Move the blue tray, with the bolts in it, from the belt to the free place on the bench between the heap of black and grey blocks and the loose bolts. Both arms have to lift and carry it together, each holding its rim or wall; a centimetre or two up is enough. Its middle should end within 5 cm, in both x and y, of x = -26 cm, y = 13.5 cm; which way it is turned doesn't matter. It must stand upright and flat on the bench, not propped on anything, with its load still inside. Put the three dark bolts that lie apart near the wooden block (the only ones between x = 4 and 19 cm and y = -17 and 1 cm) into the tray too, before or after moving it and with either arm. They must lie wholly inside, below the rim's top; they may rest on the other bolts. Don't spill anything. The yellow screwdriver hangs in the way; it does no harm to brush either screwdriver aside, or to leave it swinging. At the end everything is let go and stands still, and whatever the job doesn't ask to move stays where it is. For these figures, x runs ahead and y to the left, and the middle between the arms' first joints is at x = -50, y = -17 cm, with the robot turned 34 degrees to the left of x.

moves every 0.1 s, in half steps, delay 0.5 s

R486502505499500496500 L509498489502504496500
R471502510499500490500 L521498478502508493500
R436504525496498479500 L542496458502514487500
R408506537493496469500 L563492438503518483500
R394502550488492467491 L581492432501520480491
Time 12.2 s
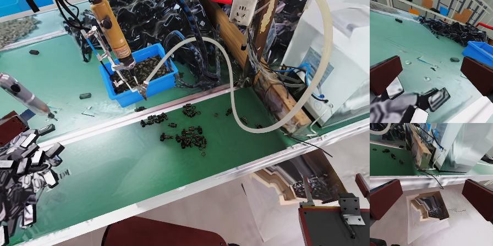C559 R575617283517537591595471494092e571614142 L368618343515537592596472496091e353627205

R388502559485490467491 L596490432496522479491
R389496566483486467490 L606490447491520481490e522498482
R390492570480482467491 L613492460485516484492e554506507
R394488577480478470490 L615492485478510491490
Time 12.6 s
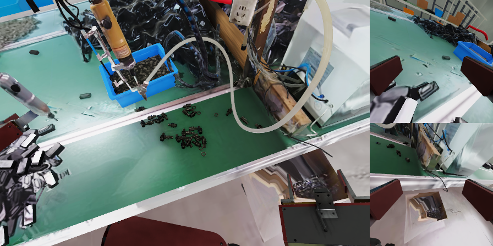C559 R562619288521538590590456497092e558620150 L375615335526532591592463487091e350626198

R398486582475474471491 L617492505472506496491
R404482587474470472489 L614488533465500500490
R407478590474470475491 L603490557460494507491
R409476593472466476490 L585488579460488513489
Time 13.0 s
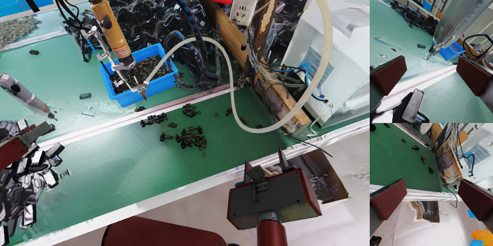C559 R538620301522545587573434516077e538626172 L398613323544533584583450476076e358624195

R412474596471460478491 L569488594460484516491
R416474598471456478494 L543486605463482519495
R418472599472452479500 L525486611465480522500
R420474599472448482500 L502486613470478520500
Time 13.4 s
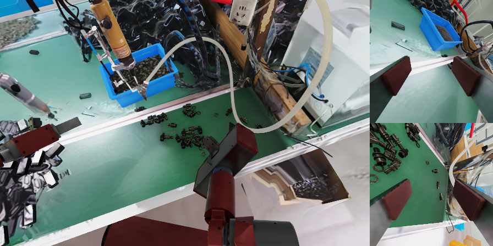C559 R516619319514559579550426546062e528624203 L420613329542556572584447492061e386623217

R422474601474444484500 L485486613474478522500
R429476594479442487500 L473486600480482519500
R435478586483442488500 L465486585485484517500
R456484558490460493500 L473490559493488512500
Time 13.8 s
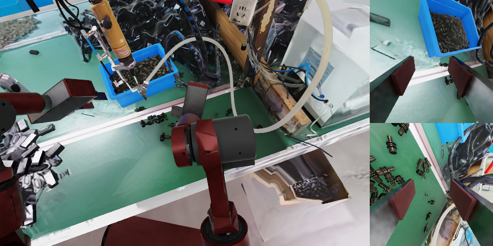C559 R497616340500575566516435574051e523611236 L430614351522580556590461520050e408608252

R478486535496478496500 L483492535497494506500
R490494515497490497500 L494498514
R500494506e490492501
R501496501e490500495 L503500497
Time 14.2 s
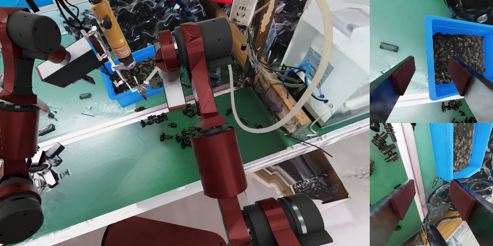C559 R483613357485586550477448582051e523593259 L425612370505590544590477537050e411594276

L503500497
R504496502
R504498502
hold
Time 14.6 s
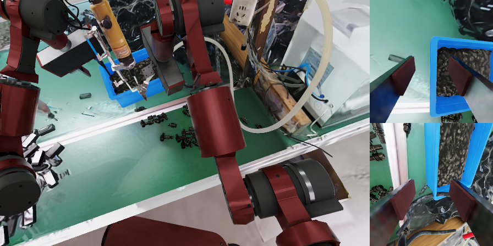C559 R477611364479588544462452579051e523582268 L421611377499591541588482543050e409588284

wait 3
R498510510 L503514506
R498524518 L504528513501502501500
R492542527499500501488 L502546523500502503488
R488556534499500501488 L502562528499500501488
R489546527500500500494 L499550523500500500494
R492532515e484494498 L498534516
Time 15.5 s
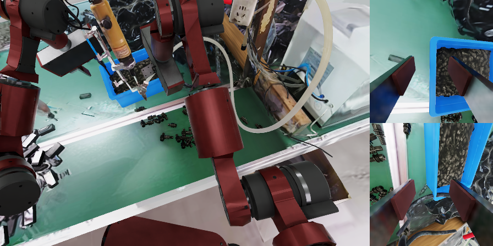C559 R477612364479588543463452579051e522582268 L422611377499591541589482543050e408588284

R496516507500500500462e487498495 L498516507500500500463
R496502501501500501462 L500504500500500500463
R500500500500500500489 L500500500500500500489
R501502499500500500490
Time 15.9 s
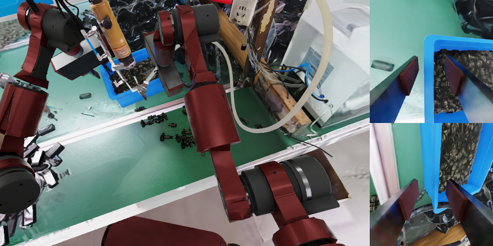C559 R476623370480588543463452580038e521579269 L423622382498591541589483541037e406590284

R500500500500500500490
R500500500500500500490
hold
hold
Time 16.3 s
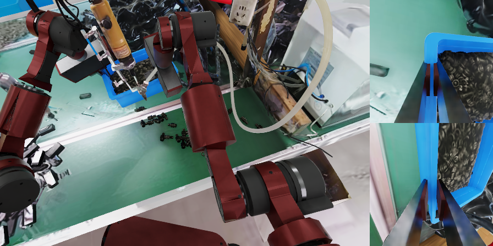C559 R475623372479587544464451579011e519579269 L422625383498591541589483542003e405591285

hold
hold
R500492500 L500492500
R500482500 L500484500
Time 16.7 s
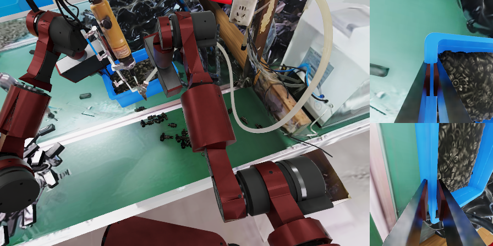C559 R475623372479587544464451579011e519578269 L422625383498591541589483542003e405590285

R503466497 L503472497
R506456495 L506460495
R506466497 L506468497
R507480496 L504482496
R503490497e489500494 L503490497
Re487498495 L500496500
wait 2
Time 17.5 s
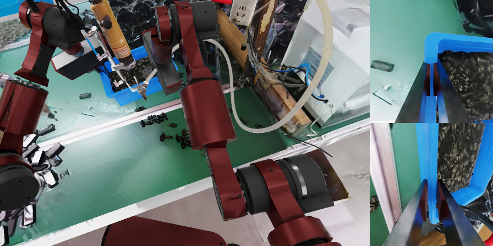C559 R475618369479588543464453580011e519578269 L423619382499592540589483542003e406589286

hold
hold
hold
R507498493497496497490 L503498489500496500498
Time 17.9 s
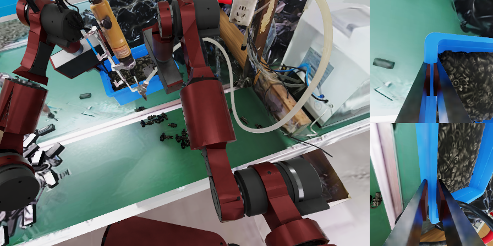C559 R476617369479588542464453580011e518578269 L424618381499592540589483542003e407588285

R512498483494494497490 L508496476500494500498
R517500460485492492491 L514500448500492500498
R523502440475490488491 L518502423500490500498
R517500421475490485492 L514504404500490500498
R510500408476492487493 L509504396501492499498
R499502402488498493494e470546459 L498506395
R488502399499500499495e464570438 L491506399499502499498
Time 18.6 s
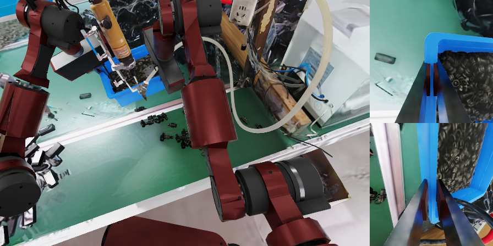C559 R478616365480591537460458581009e519578269 L425618375497591540588484544003e410591280

R479506393499504501495 L483504403497506500498
R475504394499506499495 L477504409499506501498
R467504394499508499495 L472504414500510500497
R464502394500510500495 L469502417500512500498
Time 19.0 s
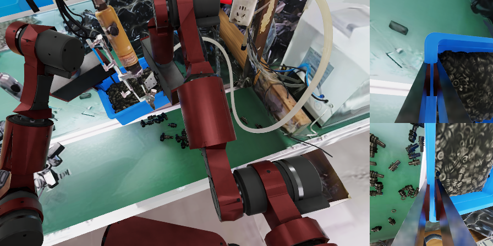C559 R480616349486596522453474584006e517579267 L427618357495591541585483549003e415597266

R460502393500512500496 L467504418500514500497
R455502394500514500496 L464504421500514500497
R454502398500514500496 L463504425499516501497
R454502401500516500496 L464504430499516501497
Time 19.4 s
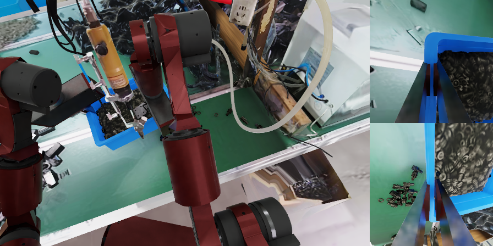C559 R475616323488597522457475587005e509594252 L422618334497591541588483544003e415605250

R463506420497512500496 L472508447500512500497
R469510438497510500496 L479512460500510500497
R483518464 L488518476500506500497
R492524483 L495524489
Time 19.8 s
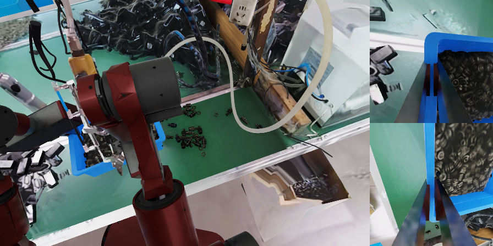C559 R466616301491597524467475591005e500601237 L414617317502591541592483534003e410612240

R497522494 L497522497
R500522497 L500520500
R500520497 L500516500
R500516497 L500512497
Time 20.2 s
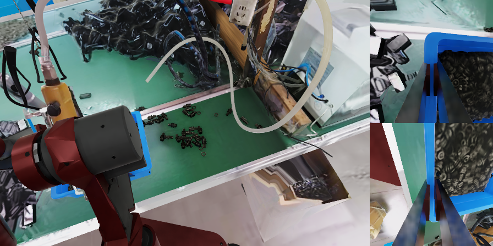C559 R460618287493597524475475594005e495604227 L410620308505591541595483527003e405616234

R500508500500500500540 L501506499499502499540
R500502500500500500540 L500502500499502499540
R500502497500500500519e508502506 L500502500500500500521
hold
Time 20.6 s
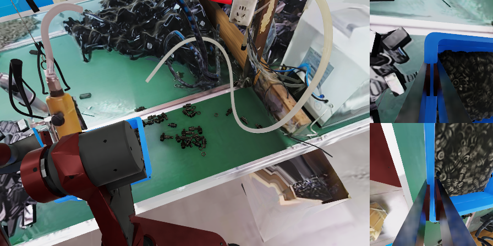C559 R459622287493597524475475593005e495606224 L409624308505591541595483527003e403618231

hold
hold
hold
hold
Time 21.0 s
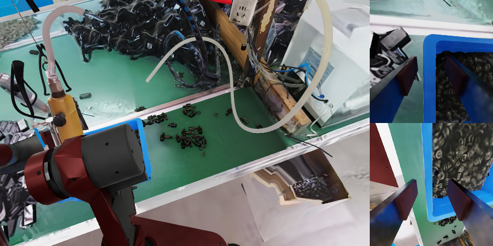C559 R459623288492596526475473593045e496606223 L409624308506591541595482526044e402618230

hold
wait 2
R504486502 L499488496
R507472502500502503500 L499474493
R538462505504516521500 L489462494
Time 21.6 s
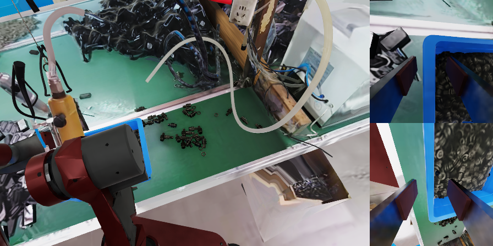C559 R459623287493596525475474593045e496607224 L409624308506591542595482526044e403618230

R566454509506526536500 L479452495
R593474517508536544500 L467456503
R608490522511542550500 L457462510
R615506526510542548500 L450470514
R614516531508542547500 L444478517
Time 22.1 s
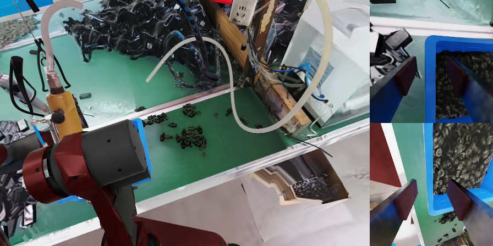C559 R463617288487595527481471594045e498607223 L408620307505591541595483526044e404617234

R612520535507542543500 L461486511e505488531
R609522537507542540500 L480490508e515486510
R608526542507540537500e531520468 L491496503
R608528544507538534500e533518477
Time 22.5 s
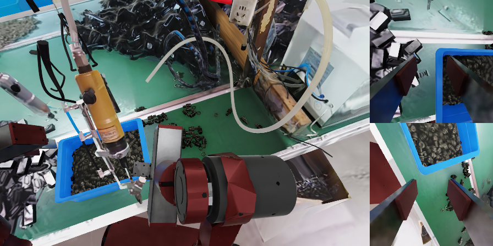C559 R485614293464584541520464591045e503613216 L399611308506591541595482526044e406614244

R609528546507538531500
R607528547507540531500 Le519490491
R605526547507538531500 Le523488489
R606524546509538530500
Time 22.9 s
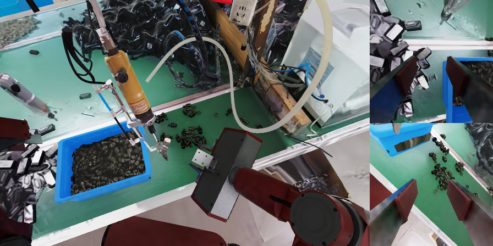C559 R509618301455568558557471577045e508617208 L393609310506591541595482526044e406612250

R599522539509536530500e520506501
R589518534510532529500e518506502
R563512523506522519500 Le522488488
R539506513504514513500 Le522488488
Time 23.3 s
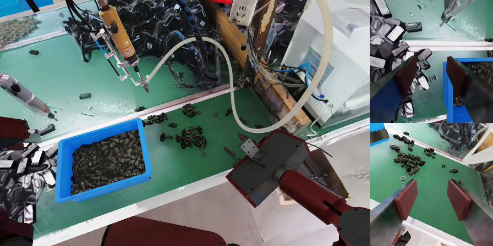C559 R532624312460553574582484556045e512619206 L394609310506591542595482526044e407611250

R517502506503508506500
R504502502
hold
hold
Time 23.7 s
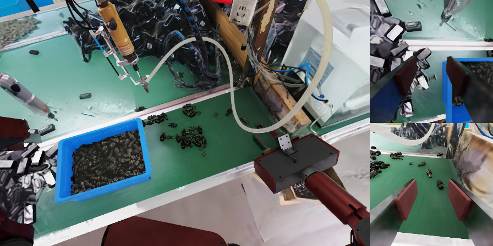C559 R550628318469542585593496536045e515619207 L393609310506591542595482526044e408611249

hold
hold
hold
hold
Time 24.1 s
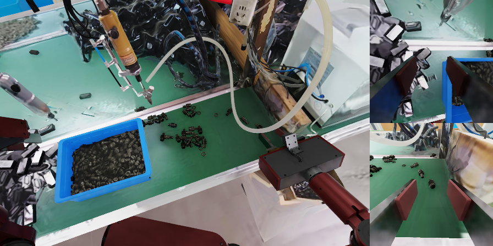C559 R553628320471539587595499532045e514619208 L393609310506591542595482526044e410610248

R497504511
R491510522500500503500
R488516534
R486522541
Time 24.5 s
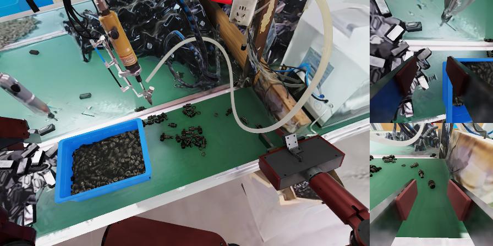C559 R553628320471539587595499532045e514619208 L393609310506591542595482526044e410610248

R488520531
R492516521
R497506511500500500460
R499500501500500500460
R500500500500500500481
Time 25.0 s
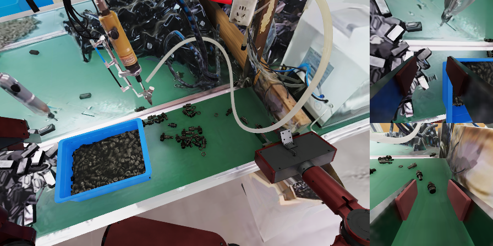C559 R551632326471539587595501531045e514618211 L393609310506591542595482526044e410610248

R500500500500500500490
R500500500500500500490
R500500500500500500490
hold
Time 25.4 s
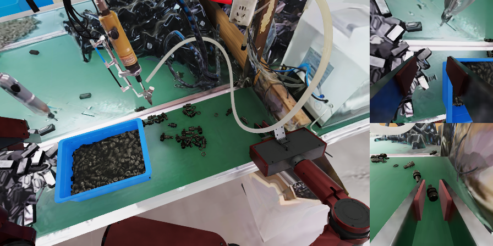C559 R550634329471539587595501531011e514618212 L393609310506591542595482526044e410610248

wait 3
R500490489499498501490
R501478477496498501490
R483454456482490501490
R462434437467482503490
R443430436460480499490
R423432438459476494490
R407434445465478489490e518484560
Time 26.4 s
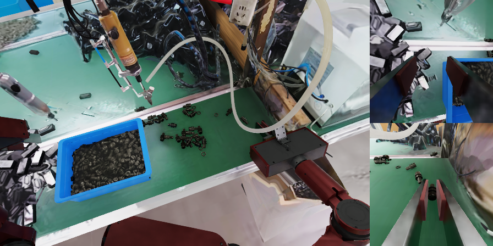C559 R550631327470540587595502532011e515618214 L393609310506591542595482526044e410610248

R403440452471482483490e503480552
R395450458481486480490
R388456465488490478490
R381468472498494477490
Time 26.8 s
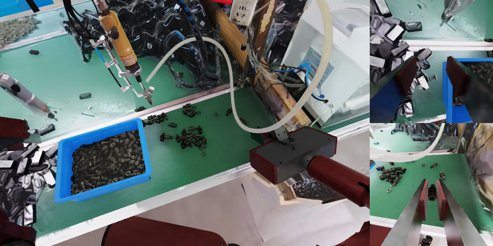C559 R539619314459560569589513543012e518617220 L393609310506591542595482526044e410610248

R378474480508498476490
R373488487513504479490
R371498497519508482490
R372514507520512489490
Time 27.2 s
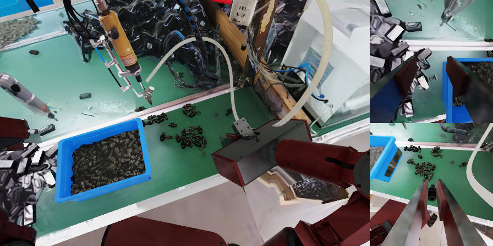C559 R513606303461578549585510552012e514613228 L393609310506591542595482526044e410610248

R376526514520514495490e474512417
R382540523515514508490e484510433
R387550532512514516490
R408562534505512520490
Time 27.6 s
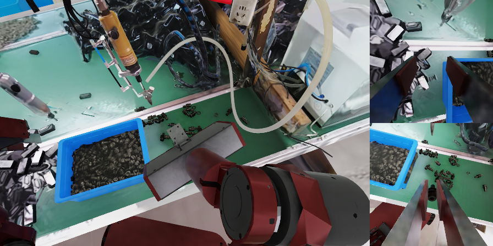C559 R486603301476578557587491549012e502611217 L393609310506591542595482526044e410610248

R424570533499508523490
R457554524500504514535
R483538514498500504534
R496518507499500501515
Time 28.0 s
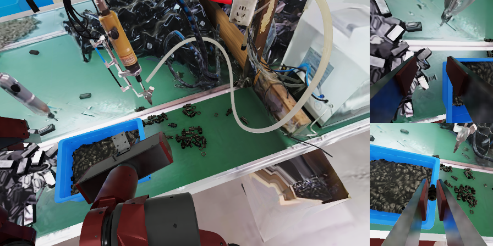C559 R460611306481569569593490536012e496613203 L393609310506591542595482526044e410610248

hold
hold
hold
hold
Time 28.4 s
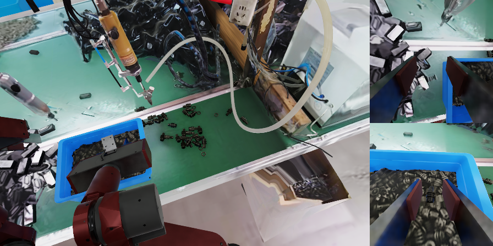C559 R450622311476567570595500532038e495613199 L393609310506591542595482526044e410610248

R503484494
R506468489
R536448491507500502500
R564430495513498505500
R597458510514498506500
R621488527515498505500
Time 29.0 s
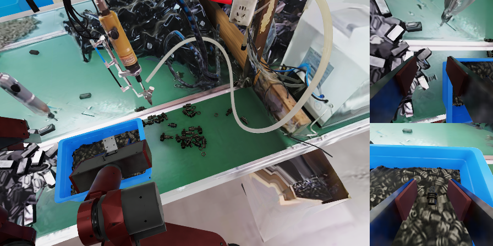C559 R450622311476567570595500532045e496614199 L393609310506591542595482526044e410610248

R628512528514500503500
R628526528511500503500
R625534525508500503500
R625540522506502503500
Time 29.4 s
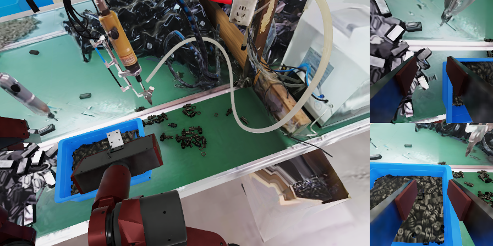C559 R462610311472561575594501534045e502617199 L393609310506591542595482526044e410610248

R625542520504504502500
R627544518
R627542518
R627536518500502500500
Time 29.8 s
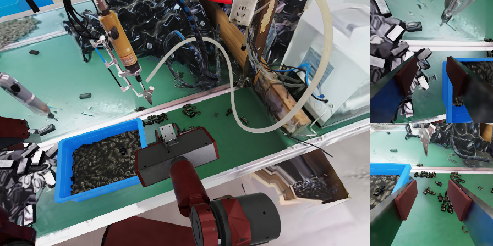C559 R490615318471553580594501534045e523625198 L393609310506591542595482526044e410610248

R621530521503504500500
R611522522
R579514517
R549506511
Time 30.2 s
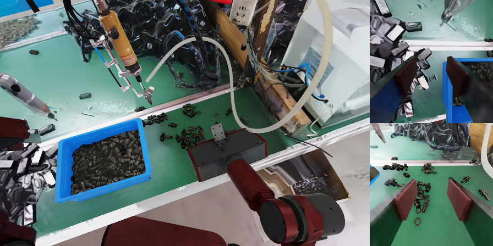C559 R517624322472551581595501532045e544628196 L393609310506591542595482526044e410610248

R521502505
R506500500
hold
hold
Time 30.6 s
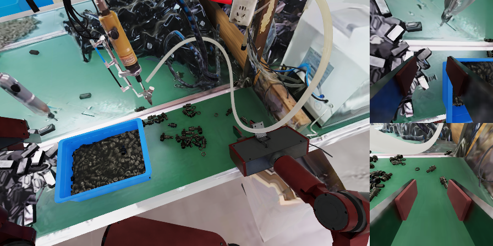C559 R540629326473550582595501530045e559628195 L393609310506591542595482526044e410610248

R494506514
R489510527501498499500
R486514538
R484520548
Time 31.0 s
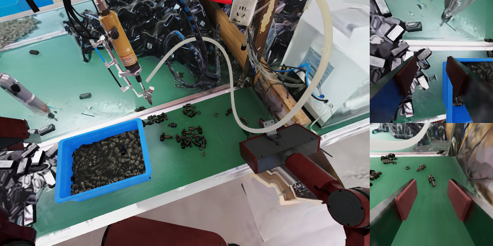C559 R543629327473550582595501530045e563627196 L393609310506591542595482526044e410610248

R486518538
R489516524
R495510510499500499460
R500502503499500499460
R500500500500500500481
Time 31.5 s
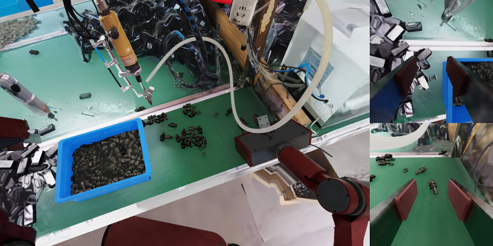C559 R539632334472550582595501532045e561627200 L393609310506591542595482526044e410610248

R500500500500500500489
R500500500500500500490
R500500500500500500490
hold
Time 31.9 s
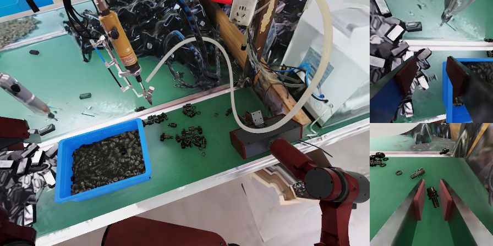C559 R538634338473550582595500532016e559627204 L393609310506591542595482526044e410610248

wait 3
R495492489
R489484477
R457478466494498500490
R423472459490498501490
R398466461490496501490
R386464467492496500490
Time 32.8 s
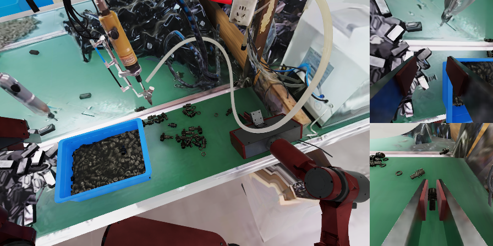C559 R538633337473550582595500532011e558627203 L393609310506591542595482526044e410610248

R385462474492496500490
R385458479492496500490
R385456482493498498490
R383456484494498497490
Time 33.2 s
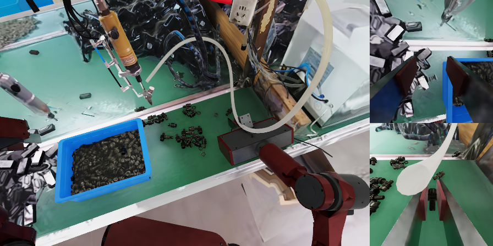C559 R526628330471554579594502533011e552627203 L393609310506591542595482526044e410610248

R382458485494498497490
R382460485
R376470482497500497490
R378484480496500496490
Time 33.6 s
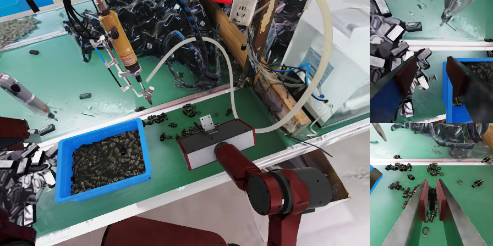C559 R498619324470560574594503535011e532625209 L393609310506591542595482526044e410610248

R378502478496502496490
R381520475496504496490
R397538478
R418552483497502497490
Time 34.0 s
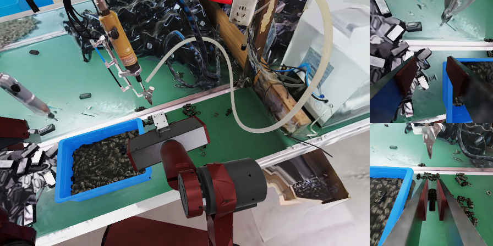C559 R472612320471563572594502535011e513619212 L393609310506591542595482526044e410610248

R452546493499504499535
R477534502500502500535
R494518503500500500515
hold
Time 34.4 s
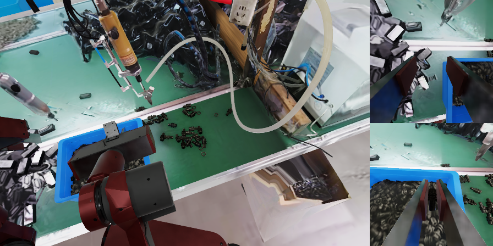C559 R447615315474566571594501534011e499614209 L393609310506591542595482526044e410610248

hold
hold
hold
R504486499501502499500
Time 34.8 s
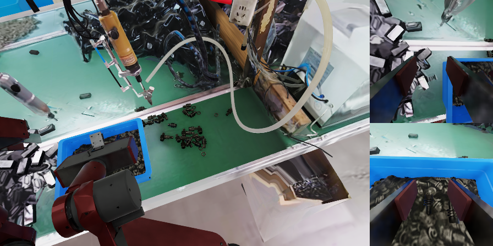C559 R441624315476567570595500532045e496613206 L393609310506591542595482526044e410610248

R509474497504504499500
R533458515513514499500
R558444530523526498500
R582452541527536497500
R599466550527542497500
R606484549521544496500
